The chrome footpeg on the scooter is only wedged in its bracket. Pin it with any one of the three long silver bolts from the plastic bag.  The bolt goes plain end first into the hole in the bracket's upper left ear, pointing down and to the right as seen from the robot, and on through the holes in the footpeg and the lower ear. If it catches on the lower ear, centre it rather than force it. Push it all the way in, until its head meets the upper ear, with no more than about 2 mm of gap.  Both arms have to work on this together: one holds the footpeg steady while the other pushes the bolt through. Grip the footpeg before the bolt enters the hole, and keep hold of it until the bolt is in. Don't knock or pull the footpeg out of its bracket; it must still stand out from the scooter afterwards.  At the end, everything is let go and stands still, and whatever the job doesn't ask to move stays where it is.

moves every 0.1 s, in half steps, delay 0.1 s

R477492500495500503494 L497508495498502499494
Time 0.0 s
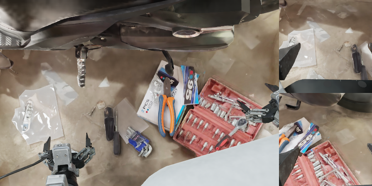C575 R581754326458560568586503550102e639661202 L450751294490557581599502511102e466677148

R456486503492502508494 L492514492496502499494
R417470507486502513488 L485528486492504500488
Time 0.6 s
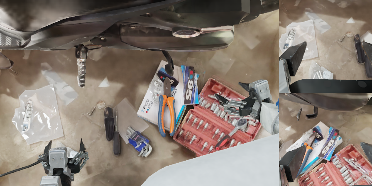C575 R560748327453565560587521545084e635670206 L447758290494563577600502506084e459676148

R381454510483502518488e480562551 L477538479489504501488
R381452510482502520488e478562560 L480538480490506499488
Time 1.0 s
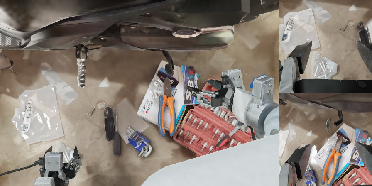C575 R538741328447568551585538537068e629683215 L444766286498569573600501502068e454676149

R383456510483504518488e482552597 L478540480489506501490
R384462508483502518488e477548602 L480540482492504500494
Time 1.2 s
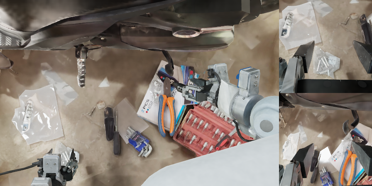C575 R526737328444568547583547532060e625690221 L442769284499571570600501500060e452676150

R384466506481502518488 L480540482492504500500
R384474508484502514488 L482540483492504500500
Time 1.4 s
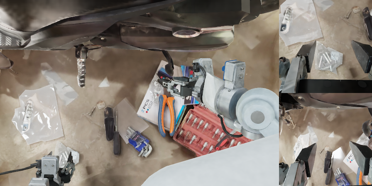C575 R515734329440567543580554527052e622695230 L441773282500573568600501498057e450676151

R384478508486502513492e427552574 L483540485492504500500
R383486506486502513500e434540578 L486542484492504500500
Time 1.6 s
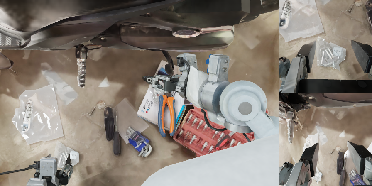C575 R507732329438567541578558524046e615700234 L439776281501575567600501497056e448677152

R386492507487502511500 L488544484492504500500
R383496506487502511500 L488544484494504500500
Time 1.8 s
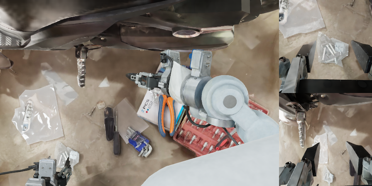C575 R492730330435566537575564519043e606705243 L438781279502577564600501495056e446678153

R383496506487502511500e426522567 L487544486494504500500
R406500504487502509500e458508572 L489536487494504500500
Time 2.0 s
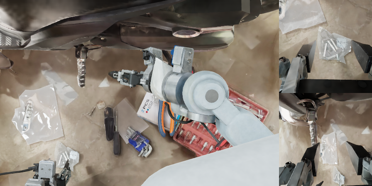C575 R480729330432565535572568515043e597708248 L437785278503578562600501494056e445678154

R432502505493500504500 L490528491
R467504501 L495514497
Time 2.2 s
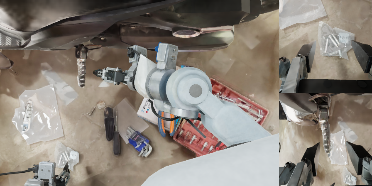C575 R473728331431564533570570512043e594709254 L436788277504579561600501493056e444679155

R487502501e498498516 L499506498
Re507496512
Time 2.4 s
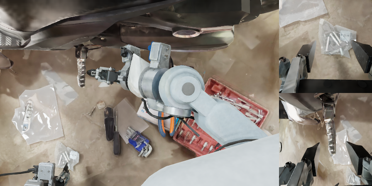C575 R469729331430564532570571511043e591709256 L435789276504579561600501493056e444679156

hold
hold
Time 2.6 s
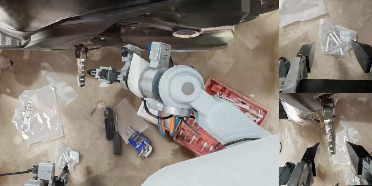C575 R469729331430564532570571511043e592709257 L435789276504579561600501493056e444679156

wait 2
L490532508498518499494
L478564513496534499494
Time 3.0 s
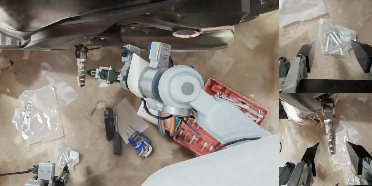C575 R469729331430564532570571511043e592709257 L435789276504579561600501493056e444679156

L469550506498522501488
L486524498498506499488
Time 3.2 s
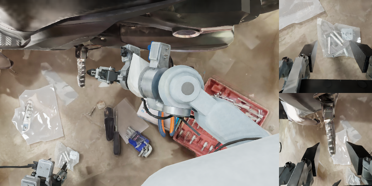C575 R469729331430564532570571511043e592709257 L433795278513580559598500479050e436681161

L503506495498500499488
L500500500500500500488
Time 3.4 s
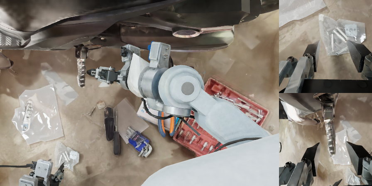C575 R469729331430564532570571511043e592709257 L433797278514580558597500477042e435682163

L500500500500500500488
L500500500500500500488
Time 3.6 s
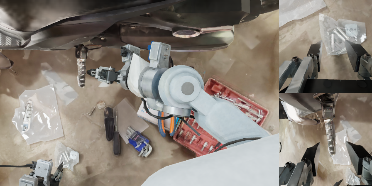C575 R469729331430564532570571511043e592709257 L433797278514580558597500477034e435682163

L500500500500500500488
L500500500500500500489
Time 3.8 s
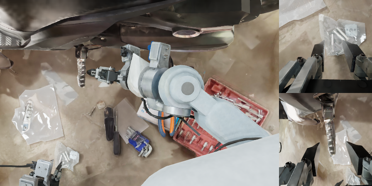C575 R469729331430564532570571511043e592709257 L433797278514580558597500477026e435682163

L500500500500500500493
hold
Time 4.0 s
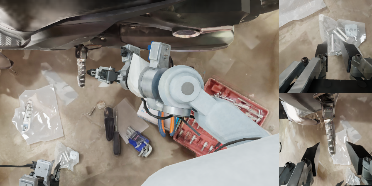C575 R469729331430564532570571511043e592709257 L433797278514580558597500477019e435682163

hold
hold
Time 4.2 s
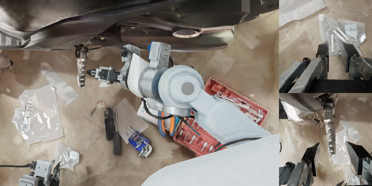C575 R469729331430564532570571511043e592709257 L433797278514580558597500477018e435682163

L499506502
L499512504
L499512502
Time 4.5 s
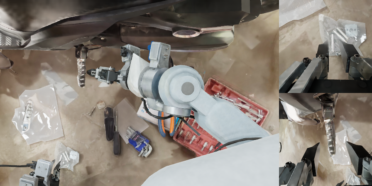C575 R469729331430564532570571511043e592709257 L433798278514580558597500477018e435682163

L501512502
L503514503
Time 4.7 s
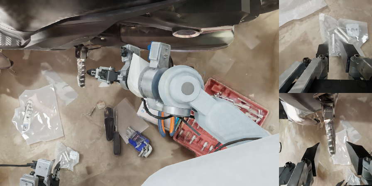C575 R469729331430564532570571511043e592709257 L432799279514580558597500477018e435683164

L501512502
L502512501502500501500
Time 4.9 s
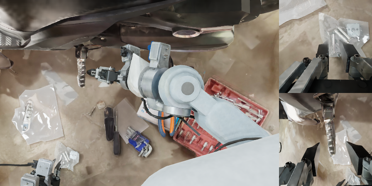C575 R469729331430564532570571511043e592709257 L433800279514580558597500477018e435684165

L499514502
L500514500
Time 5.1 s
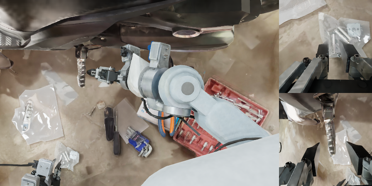C575 R469729331430564532570571511043e592709257 L433801279514580559597500477018e435684165

L500512500
L500514500
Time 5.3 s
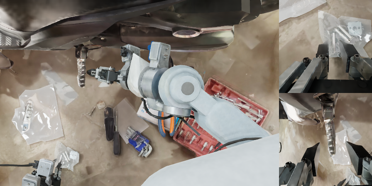C575 R469729331430564532570571511043e592709257 L433802279514580559597500477018e436685166

L502512499
L501510498
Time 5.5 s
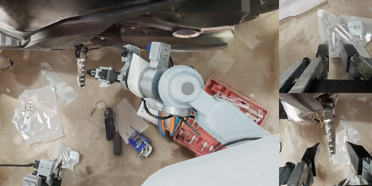C575 R469729331430564532570571511043e592709257 L433804279514580559597500477018e436685166

L500510500
L500510500
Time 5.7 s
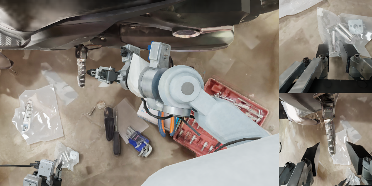C575 R469729331430564532570571511043e592709257 L433804279514580559597500477018e436686166

L500510500
L500510500
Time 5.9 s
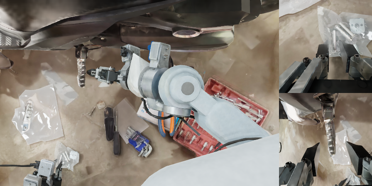C575 R469729331430564532570571511043e592709257 L433805279514580559597500477018e436686167

L500508500
L500500500
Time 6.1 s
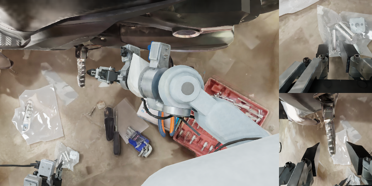C575 R469729331430564532570571511043e592709257 L433806279514579559597500477018e436687167

L500500500
L500498500
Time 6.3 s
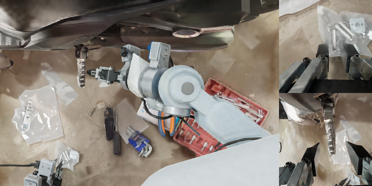C575 R469729331430564532570571511043e592709257 L433806280514579559597500477018e436687167

hold
hold
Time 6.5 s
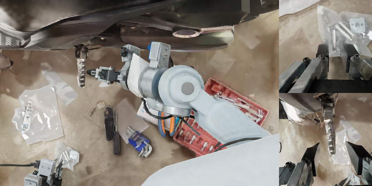C575 R469729331430564532570571511043e592709257 L433806280514580559597500477018e436687167

hold
hold
R490508497504504501494 L501500498500500500483
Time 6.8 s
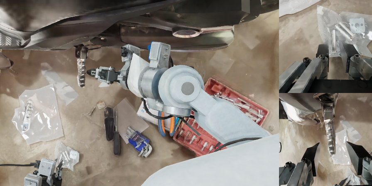C575 R469729331430564532570571511043e592709257 L433806280514580559597500477018e436687167

R481518495508510502494 L499500498500500500483
R468530489508510502493e509498506 L498500499500500500491
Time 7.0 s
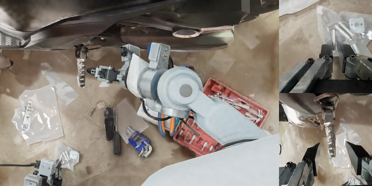C575 R468729332431563536570571511040e592709257 L433806279514580559597500477008e436687167

R465536493508508502500e507496519
R470532504506502500500
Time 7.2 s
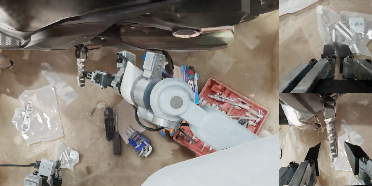C575 R465732331432561540569571510036e592709257 L433806279514580559597500477005e436687167

R471528507
R480518513
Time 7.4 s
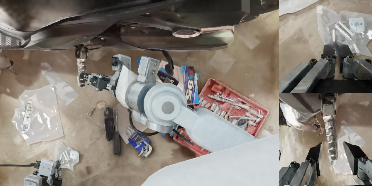C575 R462736332432560542570571511035e591709258 L433806279514580559597500477005e436687167

R485514510e500494531
R493508504e507494529
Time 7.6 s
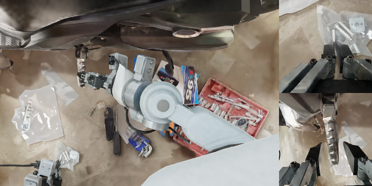C575 R460737333432560542569571511034e590709260 L433806279514580559597500477005e436687167

hold
hold
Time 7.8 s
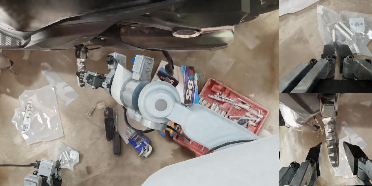C575 R459738333432560542570571511034e591708262 L433806279514580559597500477005e436687167

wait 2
R498498499500500500494 L500484500503504503496
R498498499500500500494 L500468500504506507496
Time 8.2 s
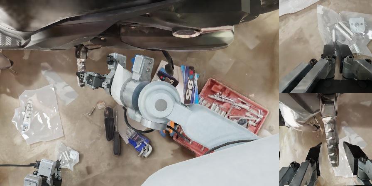C575 R459738333432560542570571511034e591708263 L433805279514579559597501476005e436686167

R498498499500500500488 L501444502507510512496
R498498499500500500488e509494521 L507426506509514515496
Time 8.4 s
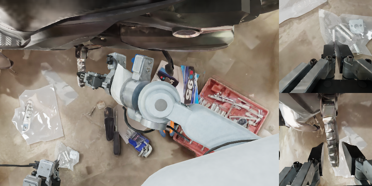C575 R459738333432560542570571511029e591708263 L432801279513579560596504474005e435684165

R498498499500500500488e512492526 L507418520514524524496
R500500500500500500488 L509420536520530532496
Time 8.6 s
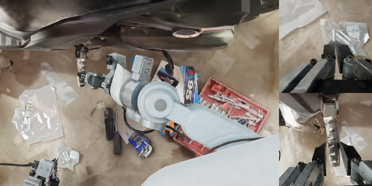C575 R459738333432560542570571511020e591708264 L432794280511578562594512469005e433680162

R500498500500500500490 L514424549524536535496
R500498500500500500490 L519428553523538537496
